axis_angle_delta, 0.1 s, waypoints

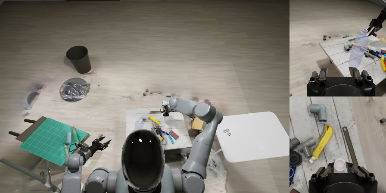R 595 -146 79, 19 21 -96, 97 -20 15, 30. L 318 285 211, 68 -44 -59, -44 -89 15, 54. Camera -96 -15 1413, 55 2 -84, 2 -100 -1

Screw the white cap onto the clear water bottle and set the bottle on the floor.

right position: -6.0 1.9 8.0; rotation: 0.75 -0.60 0.27 26.7; gripper: 0.0
left position: 2.2 -7.0 3.0; rotation: -0.41 0.33 -0.85 22.4; gripper: 5.2
